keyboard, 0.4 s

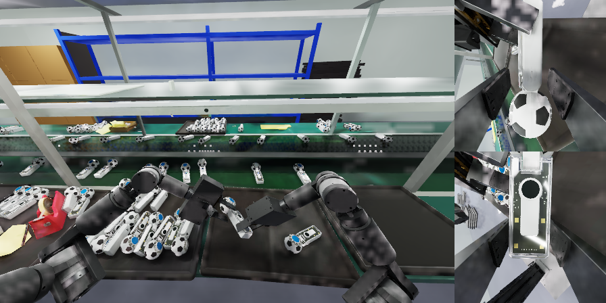R 52 481 313, -70 71 5, 68 64 36, 42. L -3 467 362, 80 60 0, -57 76 -31, 45. Base. Camera 637, -1 49 87, 100 2 0

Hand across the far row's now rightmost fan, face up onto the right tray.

R> d20 f27 w29 i7 e6 l12 x42 L> a57 r28 x1 B 0 0 -0.1
